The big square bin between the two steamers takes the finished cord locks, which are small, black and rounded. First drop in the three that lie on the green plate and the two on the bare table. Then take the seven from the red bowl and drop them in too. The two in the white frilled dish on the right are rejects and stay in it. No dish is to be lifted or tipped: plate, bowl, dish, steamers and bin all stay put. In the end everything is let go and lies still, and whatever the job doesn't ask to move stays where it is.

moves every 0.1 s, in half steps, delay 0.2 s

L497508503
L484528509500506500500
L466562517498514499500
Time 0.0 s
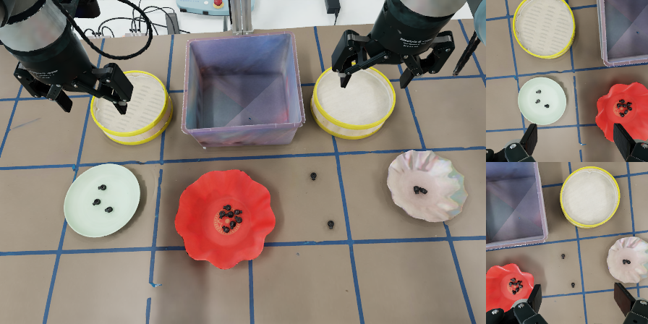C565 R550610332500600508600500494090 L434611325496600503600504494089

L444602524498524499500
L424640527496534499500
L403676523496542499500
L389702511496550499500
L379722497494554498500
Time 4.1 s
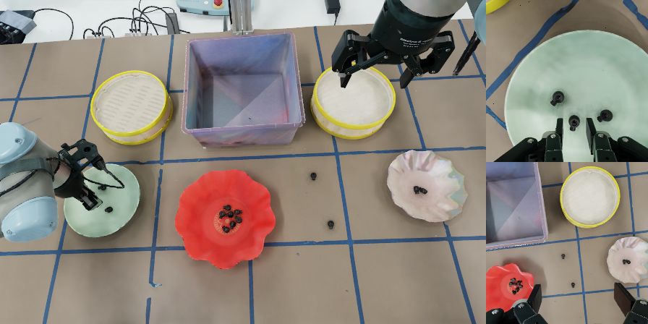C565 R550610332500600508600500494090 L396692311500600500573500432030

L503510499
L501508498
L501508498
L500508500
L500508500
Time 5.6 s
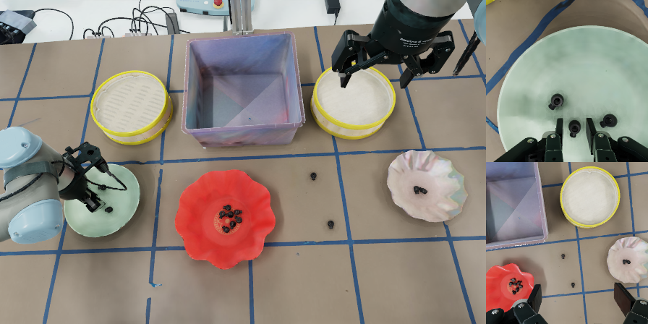C565 R550610332500600508600500494090 L396695311500600500573500432030

L502498501500500500469
L502498501500500500469
L502498501500500500469
hold
L506486502500500500477
L509472505500500500486
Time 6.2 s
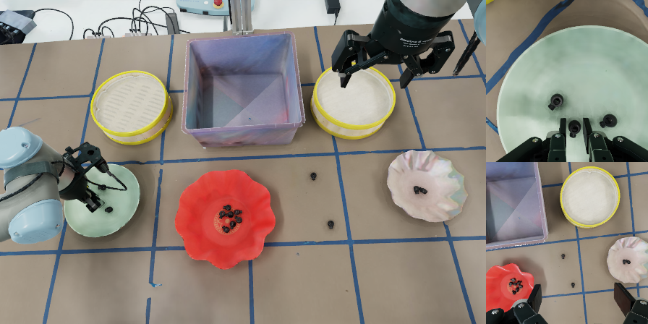C565 R550610332500600508600500494090 L396695311500600500573500432014

L534440524500500500486
L558412539500500500486
L582394555
L599384565
L612380572
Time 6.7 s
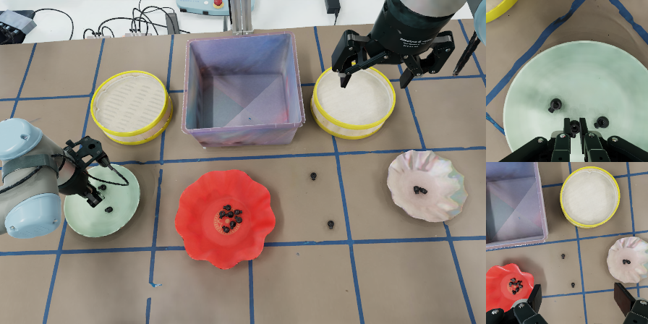C565 R550610332500600508600500494090 L401688314500600499573500432014

L617380576
L591408558
L593410559
L596410562
L609404569
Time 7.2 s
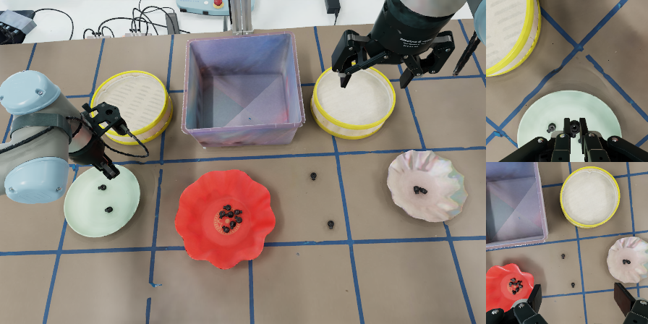C565 R550610332500600508600500494090 L418670325500600500573500432014

L617400576
L624398579
L626396580
L628396580
L598422563
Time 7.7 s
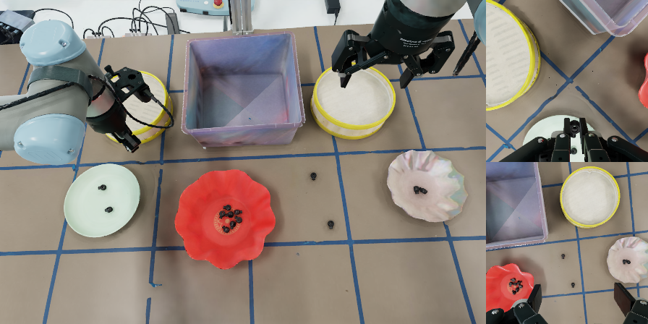C565 R550610332500600508600500494090 L435655337500600500573500432014

L598422563
L602420564
L610412572
L607416568
L596424562
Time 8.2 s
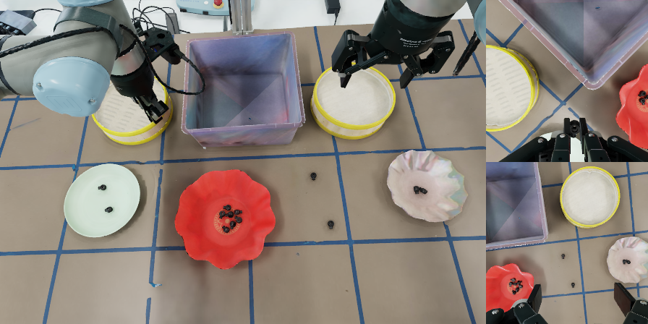C565 R550610332500600508600500494090 L451642347500600500573500432014

L574444547
L555458536
L535476522
L520486514
L510494508
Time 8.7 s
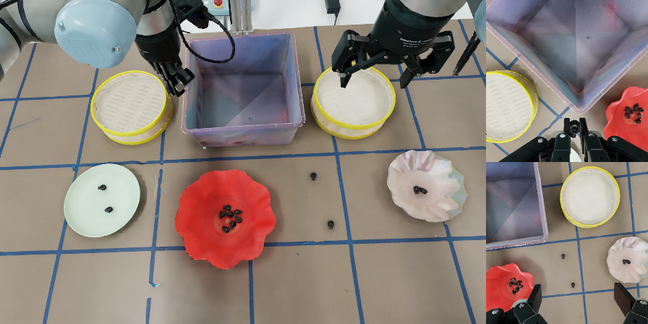C565 R550610332500600508600500494090 L461633353500600500573500432014

L505498504
hold
hold
hold
hold
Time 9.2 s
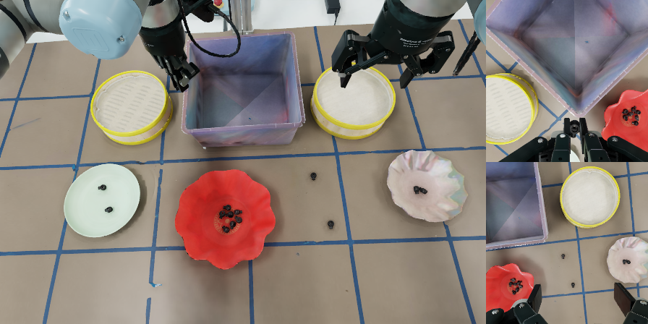C565 R550610332500600508600500494090 L463633354500600499573500432014

L513532516
L546608547
L587710580
L581696574
L608764577
L583706553
L593738544
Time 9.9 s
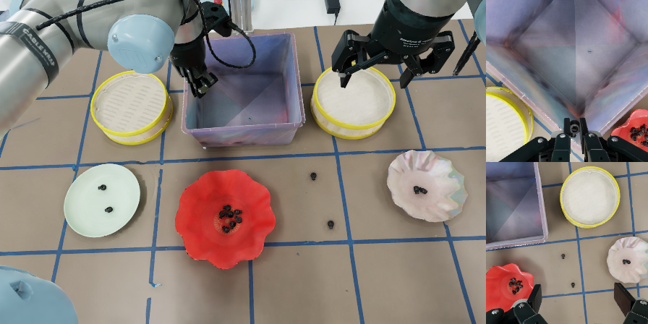C565 R550610332500600508600500494090 L473658364500600500573500432014

L580712530
L559662518
L540608509
L520560503
L510530502
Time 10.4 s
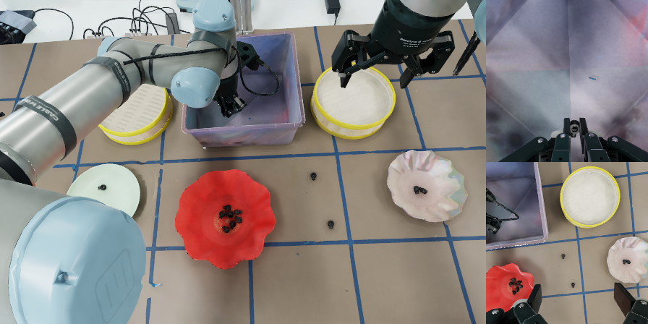C565 R550610332500600508600500494090 L483684369500600500573500432014

L504514500
L502506501
hold
hold
L498496499
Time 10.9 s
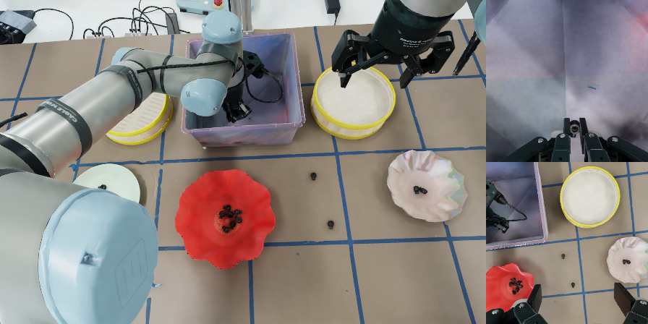C565 R550610332500600508600500494090 L485689369500600500573500432014

L498494499
L498496499
L498496499
L498494499
L499496502
L499498502
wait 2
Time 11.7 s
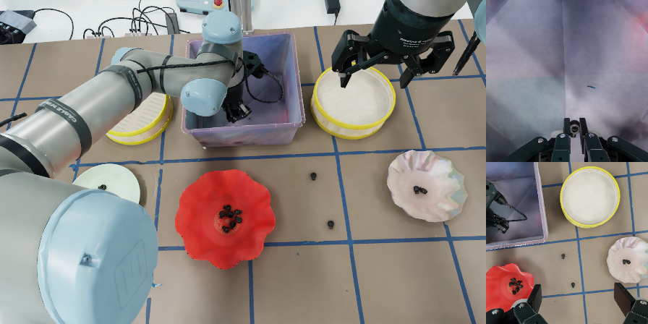C565 R550610332500600508600500494090 L485688369500600499573500432014

hold
L500498500500500500517
L500498500500500500517
L500486500500504500517
L500476500500506500517
L494438493500512500516
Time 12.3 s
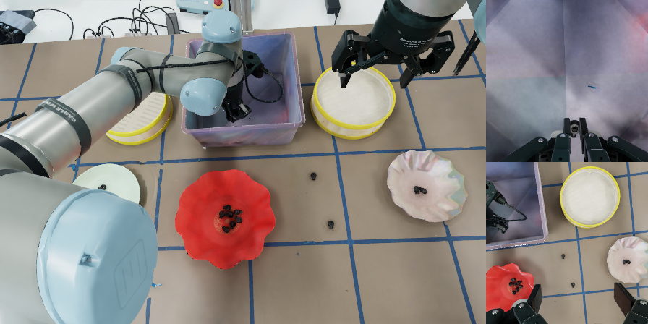C565 R550610332500600508600500494090 L485688369500600499573500431022

L487404489500518500500
L474378477500522500500
L463364469500526500500
L448362457500526500500
L436366448500526500500
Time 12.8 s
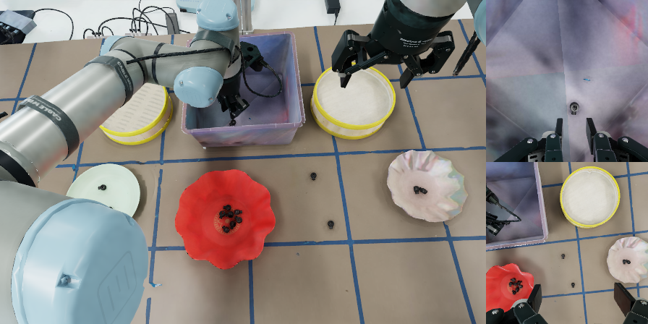C565 R550610332500600508600500494090 L483676367500600500567500426031

L425374437500526500500
L419380433500528500500
L422398434500528500500
L428416441500528500500
L443440453500520500500
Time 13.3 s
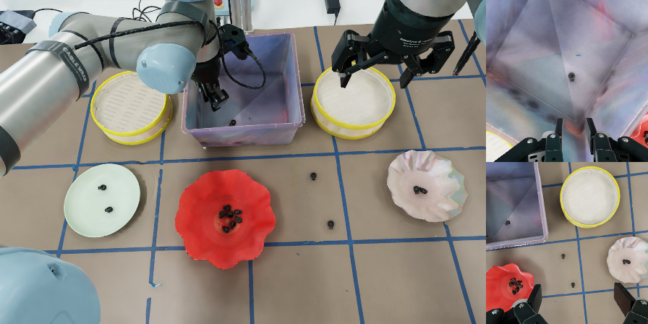C565 R550610332500600508600500494090 L472656359500600500556500417031

L458458465500514500500
L472476477500508500500
L484488485
L493494491
L498498495
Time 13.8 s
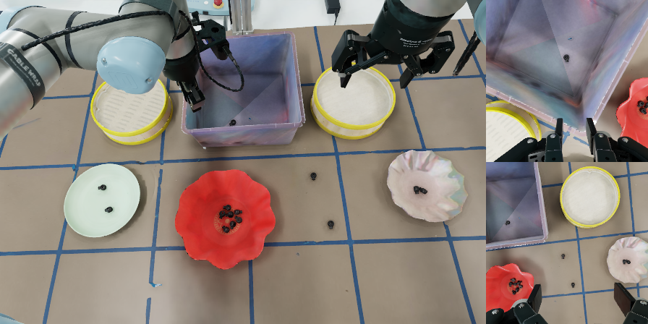C565 R550610332500600508600500494090 L465648354500600500548500412031

hold
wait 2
L492506499
L468520494500504500500
L433538485500510500500
L393560472500518500500
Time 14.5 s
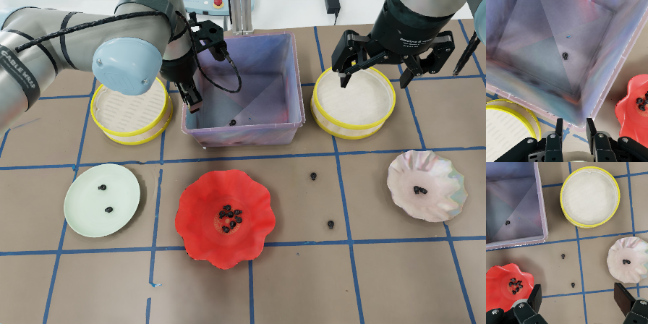C565 R550610332500600508600500494090 L464648352500600500547500412031

L354582455500526500500
L323602431500532500500
L303618406500536500500
L295628380500540500500
L343600400500532500500
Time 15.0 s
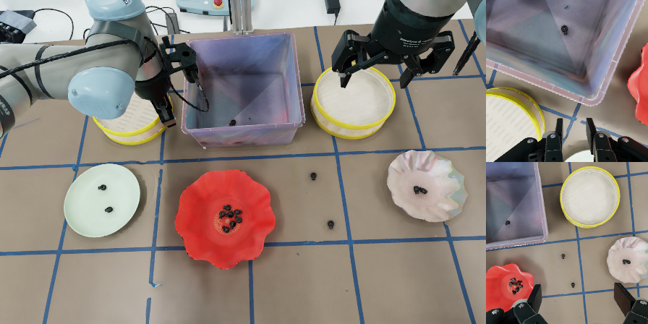C565 R550610332500600508600500494090 L445659346500600499537499407031

L350602381500532500500
L362600367500534500500
L367604349500536500500
L377602338500536500500
L399592344500532500500
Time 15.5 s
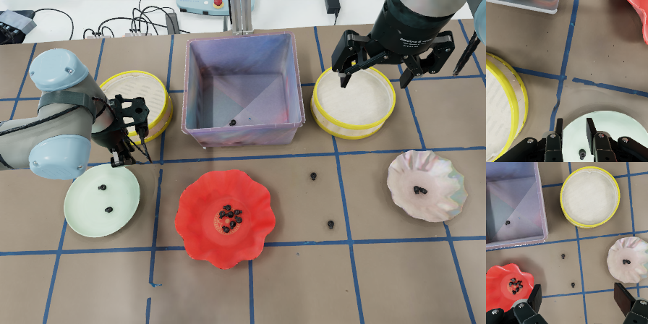C565 R550610332500600508600500494090 L420676328500600499519499402031

L422578361500528500500
L446556394500520500500
L468536432501514498500
L483520461501508498500
L492510482
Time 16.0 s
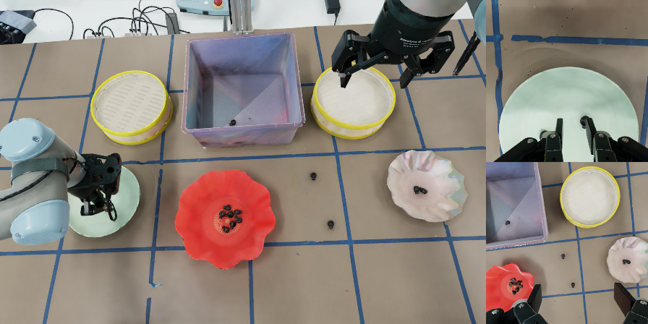C565 R550610332500600508600500494090 L406688307500600499505499400031

L497506492
hold
hold
hold
hold
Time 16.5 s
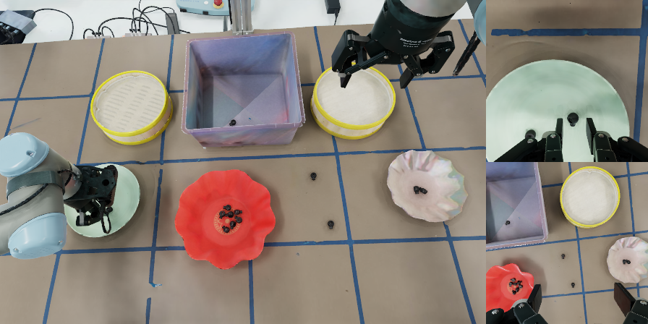C565 R550610332500600508600500494090 L405689305501600499503499400031

hold
L501502503
L502504501
L502508501
L502512501
L502514501
L503516499
L501514498
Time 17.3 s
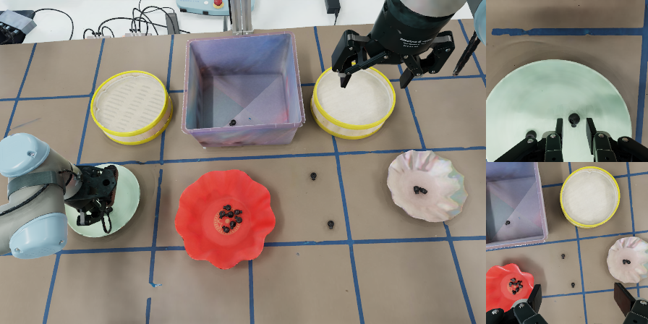C565 R550610332500600508600500494090 L405690305500600500503500400031

L501514498
L501512498
L501510498
L501510498
L501510498
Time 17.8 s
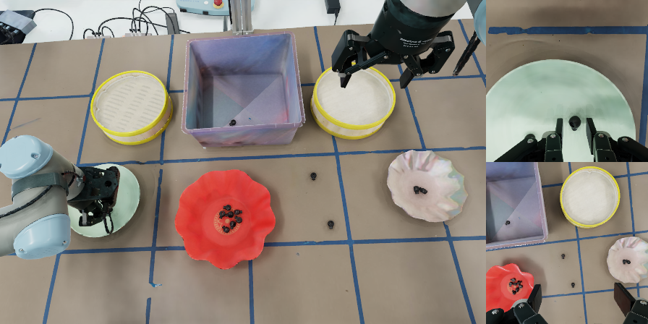C565 R550610332500600508600500494090 L405692305501600500503500400031

L501510498
L501510498
L501508498
L501508496
L501508496
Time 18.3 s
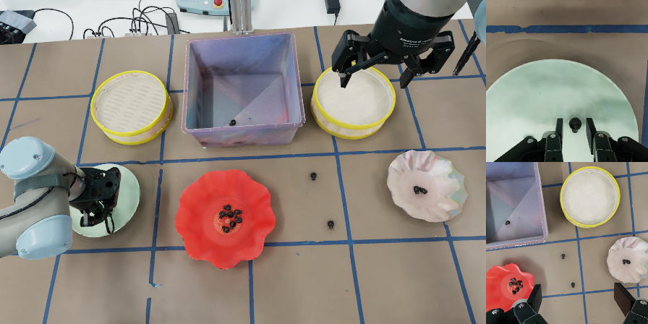C565 R550610332500600508600500494090 L405693305501600500503500400031

L501510496
L501510498
L501508498
L501506498
L501504498
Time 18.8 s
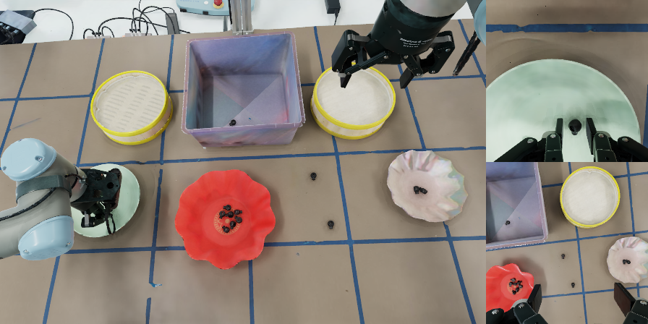C565 R550610332500600508600500494090 L406694305501600500503500400031

hold
hold
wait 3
L500500500499500502469
L500498500502500501469
L500498500502500501469
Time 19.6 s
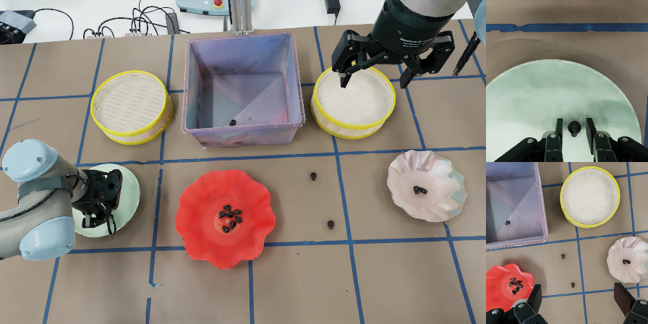C565 R550610332500600508600500494090 L406695305500600499503499400031

hold
L504486506500500500478
L509474510500500500485
L535446531500500500485
L559420548500500500485
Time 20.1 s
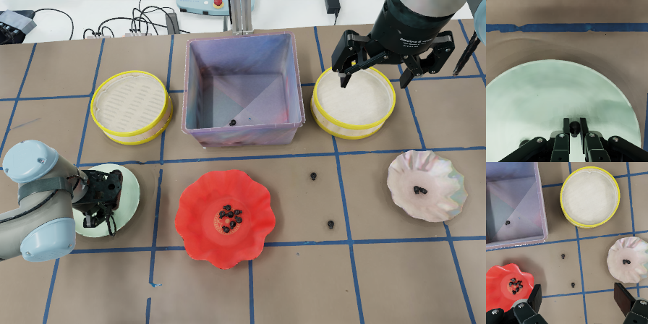C565 R550610332500600508600500494090 L406694305500600500503500400015

L580402567
L595392577
L605388585
L610388589
L613388590
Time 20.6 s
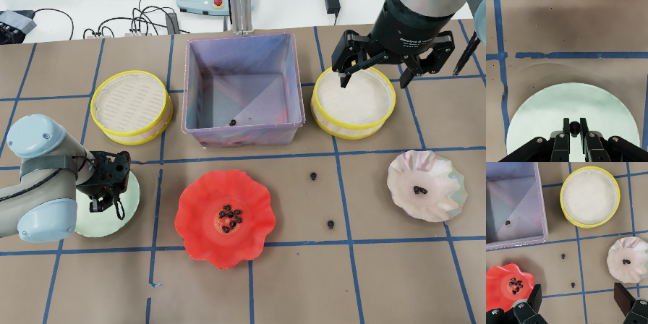C565 R550610332500600508600500494090 L418680315500600500503500400015

L615390591
L617392591
L616394593
L618396594
L618396594
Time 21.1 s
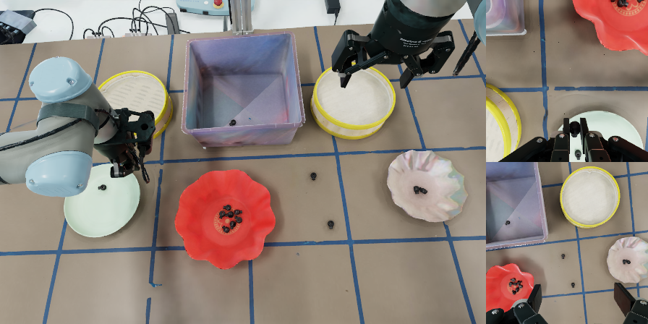C565 R550610332500600508600500494090 L433665328500600500503500400015

L618398594
L618398594
L606410583
L592422573
L571442555
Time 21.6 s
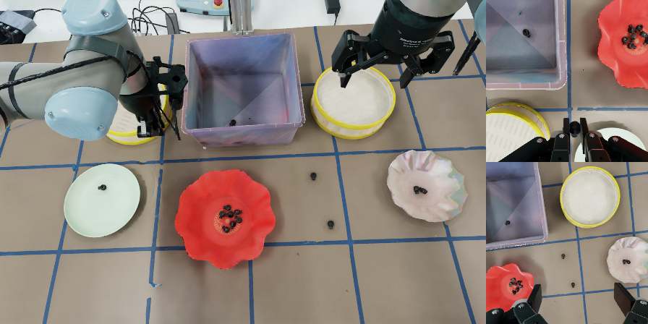C565 R550610332500600508600500494090 L451649342500600500503500400015

L551458541
L533474525
L518486513
L510494508
L505498504
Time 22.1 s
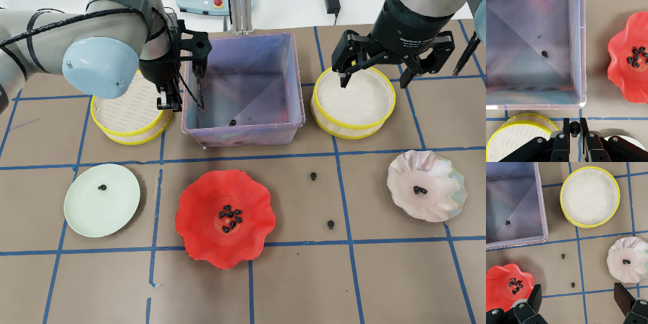C565 R550610332500600508600500494090 L459642349500600500503500400015

hold
hold
hold
hold
hold
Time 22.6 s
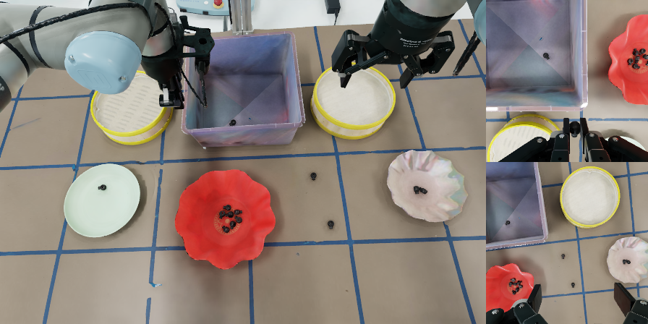C565 R550610332500600508600500494090 L460642350500600500503500400015

hold
L511518515
L541562550
L586628595
L631698629
L615674610
L634712609
L600660574
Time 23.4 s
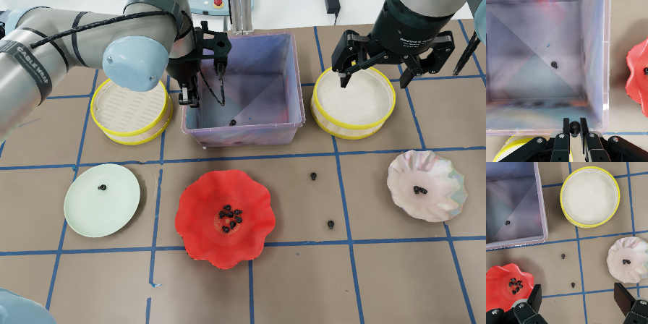C565 R550610332500600508600500494090 L471658361500600499503499400015

L607674568
L592652552
L568614536
L545576523
L524542511
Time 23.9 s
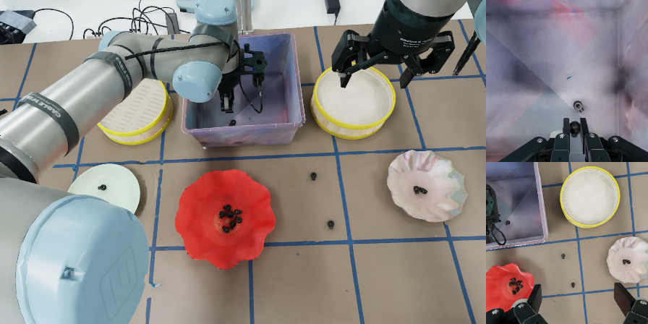C565 R550610332500600508600500494090 L487684372500600499503499400015

L511520506
L506510502
L502504501
hold
hold
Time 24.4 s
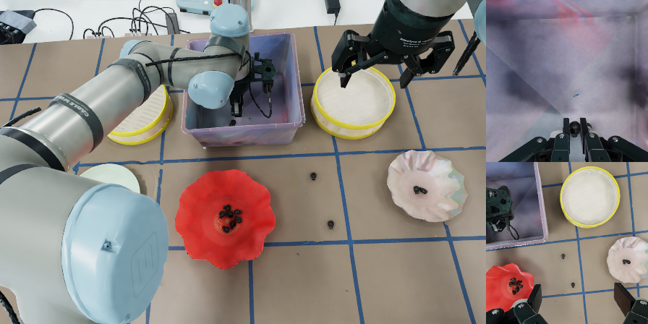C565 R550610332500600508600500494090 L489688373500600500503500400015

hold
hold
L500498500500500500516
L500496500500500500516
L498484499500500500516
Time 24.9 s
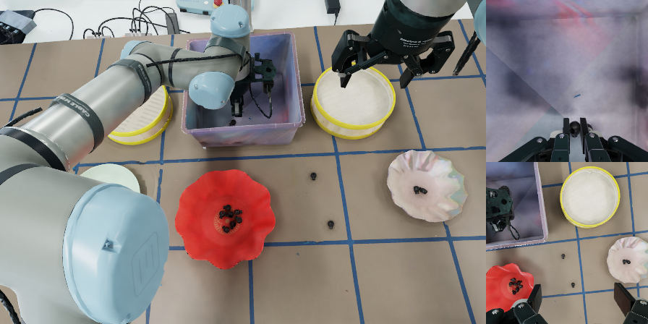C565 R550610332500600508600500494090 L489688373500600500503500400015

L498472499500500500516
L484436492500500500515
L471402485
L452380475
L434370464
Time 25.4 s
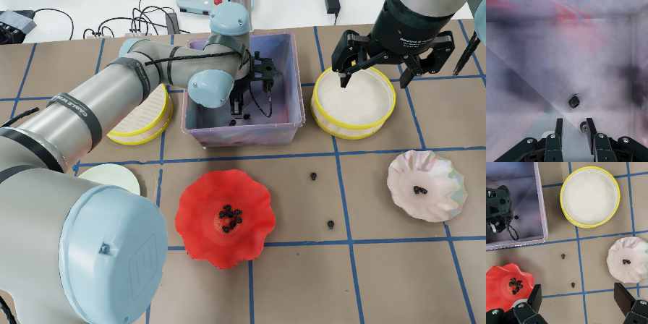C565 R550610332500600508600500494090 L488684373500600499503499400031

L419370454
L409374446
L400382441
L394388436
L402404442
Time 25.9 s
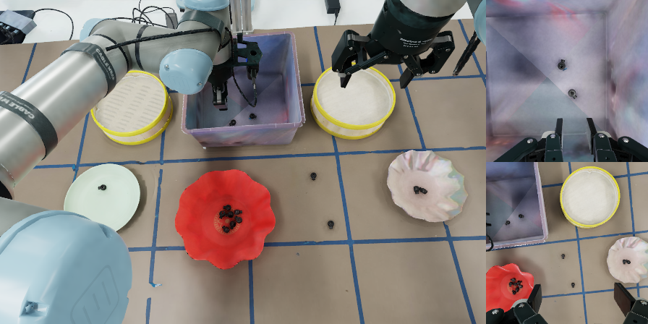C565 R550610332500600508600500494090 L476664366500600500503500400031

L411418447
L432438459
L449456470
L467472481
L481482488
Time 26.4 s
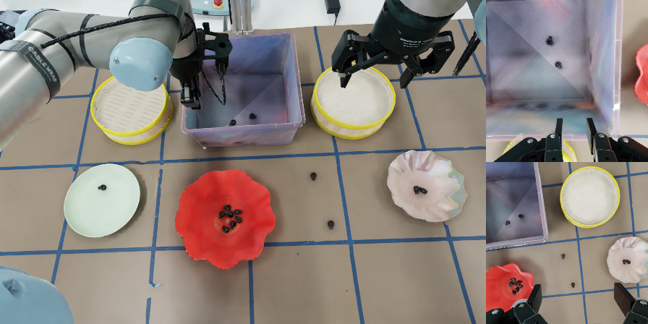C565 R550610332500600508600500494090 L464652358500600500503500400031

L489490494
L494494498
L496496499
L498496499
L498496499
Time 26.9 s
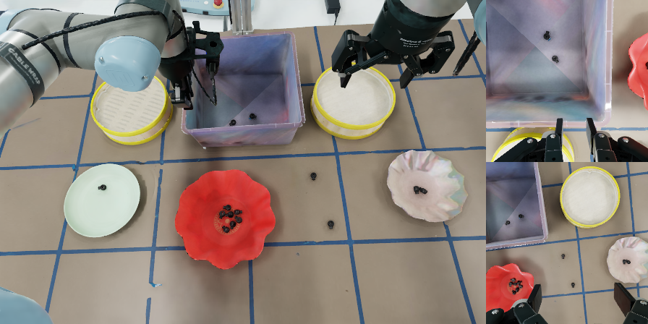C565 R550610332500600508600500494090 L462651357500600500503500400031

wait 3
L487506499
L453526495
L402554487
L347586470
L297614444
L331596449
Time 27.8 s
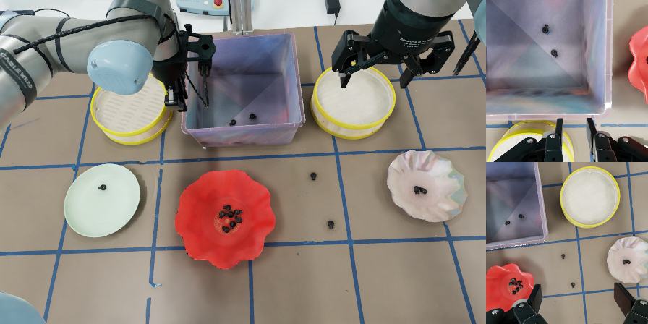C565 R550610332500600508600500494090 L455655356500600499503499400031

L309608423
L300618394
L342594410
L334602386
L343602368
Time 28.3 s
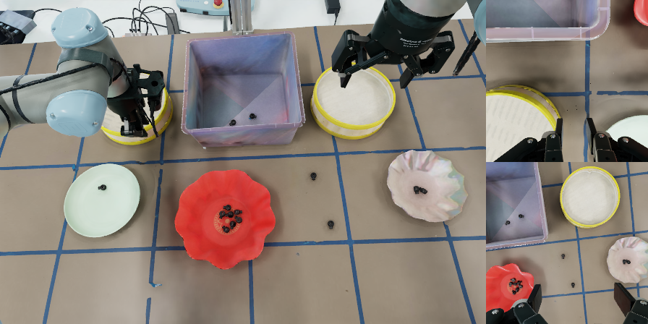C565 R550610332500600508600500494090 L425671346500600499503499400031

L350602353
L370594357
L403572382
L439548419
L467528451
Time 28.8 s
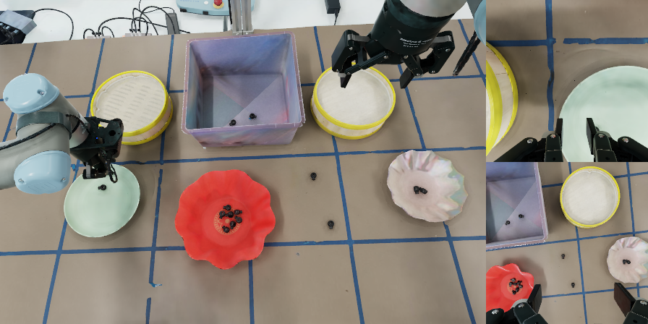C565 R550610332500600508600500494090 L402686325500600500503500400031

L484514475
L493508489
L498504495
hold
hold
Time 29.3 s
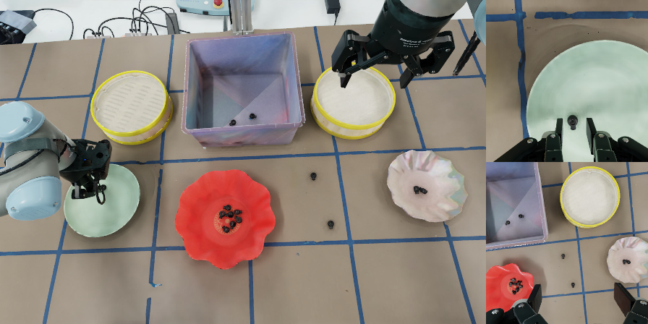C565 R550610332500600508600500494090 L399689320500600500503500400031

hold
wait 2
L499502502500484500500
L497506503500468500500
L497510503500468500500
L497514503500474500500
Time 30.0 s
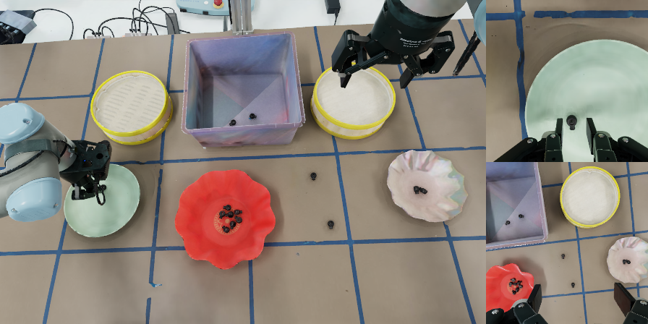C565 R550610332500600508600500494090 L399689320500600500506500400031

L497514501500484500500
L497514501500492500500
L500514500
L500514500
L500512500
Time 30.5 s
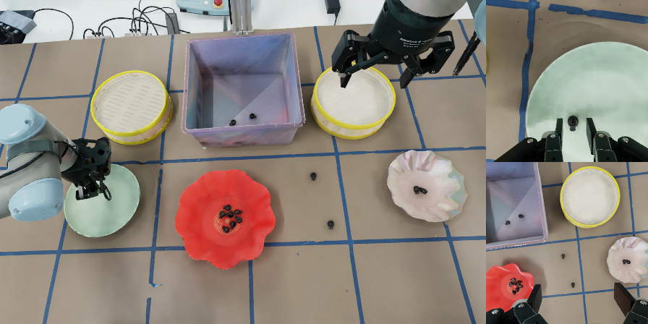C565 R550610332500600508600500494090 L399691320500600500516500401031

L500512500
L501512498
L501512498
L501510498
L501510498
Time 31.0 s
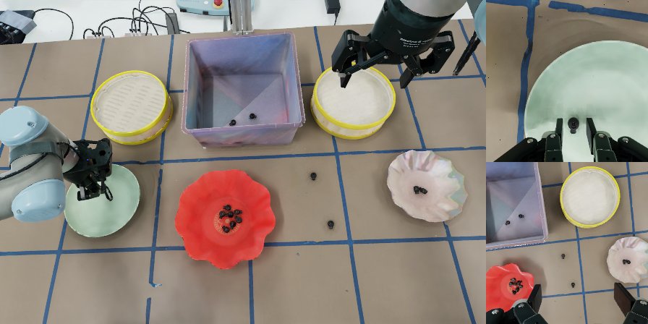C565 R550610332500600508600500494090 L399692320500600500517500401031

L501510498
L500510500
L500510500
L500510500
L501510498
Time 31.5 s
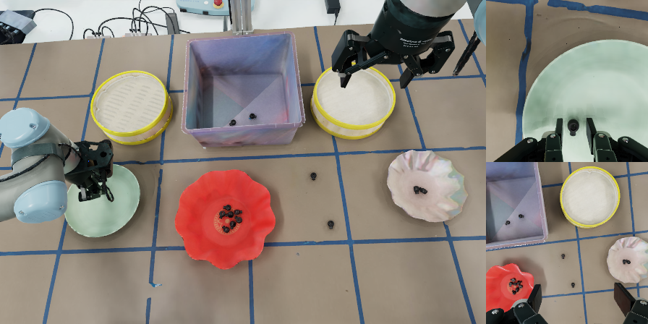C565 R550610332500600508600500494090 L399694320500600500517500401031

L501510498
L501508498
L501506498
L500504500
hold
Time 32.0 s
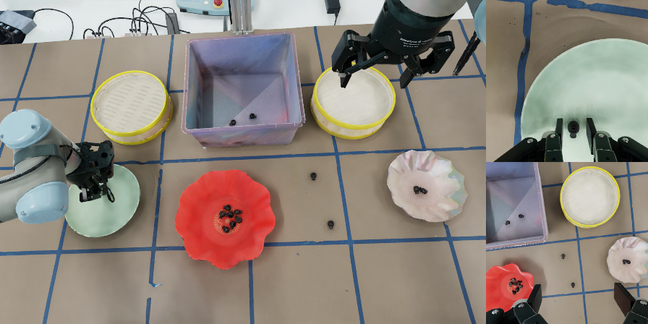C565 R550610332500600508600500494090 L399695320500600500517500401031

hold
hold
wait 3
L500498500500500500469
L500498500500500500469
L501498498500500500469
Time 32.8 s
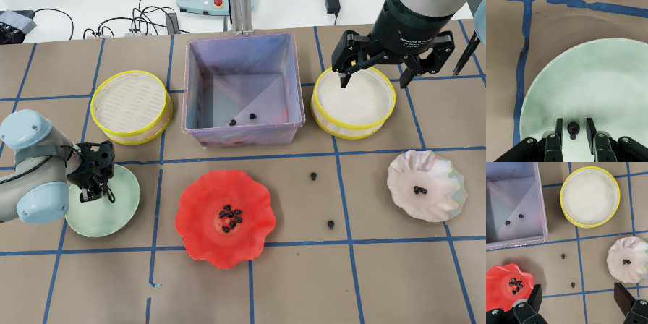C565 R550610332500600508600500494090 L399695320500600500517500401031

hold
L506486502500500500478
L512474507500500500486
L539442526500500500486
L565416544500500500486
